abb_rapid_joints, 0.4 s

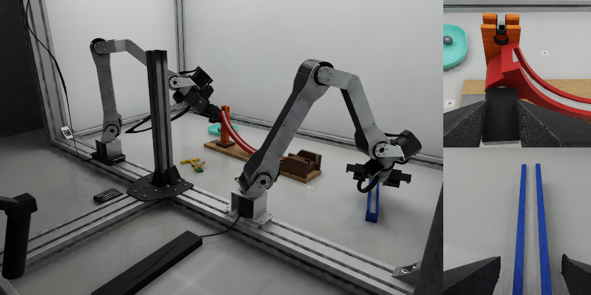R joints -40 117 57 5 -38 -41, 403 -480 42, 73 21 -65, 26 -96 -2, 51. L joints -37 88 48 -5 -23 -22, 359 116 142, 75 -7 -66, -9 -100 0, 26. Camera -594 -693 500, 72 59 -36, 63 -78 0
T_ROB_R: MoveAbsJ [-39.6,117.3,56.9,5.3,-38.4,-40.9], vmax, fine, tool0;
T_ROB_R: g_MoveTo 51.1;
T_ROB_L: MoveAbsJ [-36.7,88.1,47.5,-4.8,-23.4,-21.8], vmax, fine, tool0;
T_ROB_L: g_MoveTo 25.9;

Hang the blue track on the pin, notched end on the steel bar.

T_ROB_R: MoveAbsJ [-37.9,119.8,57.8,8.3,-37.0,-39.2], vmax, fine, tool0;
T_ROB_R: g_MoveTo 50.0;
T_ROB_L: g_MoveTo 0.0;
